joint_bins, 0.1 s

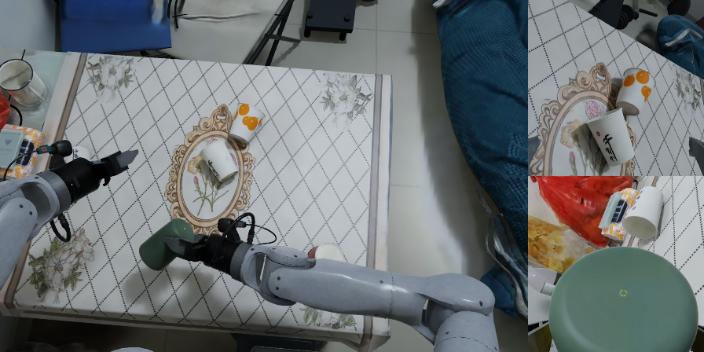R joints -52 -68 2 -104 105 -4 -16, 279 241 155, 28 90 -33, 33 -41 -85, 64. L joints 26 15 -6 -111 -123 28 -7, 407 351 262, 67 -43 -61, 2 -81 59, 82. Camera 92 44 1095, 34 3 -94, 8 -100 0

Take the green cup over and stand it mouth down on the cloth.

132 120 124 130 110 145 110 164 128 128 128 128 128 128 128 254
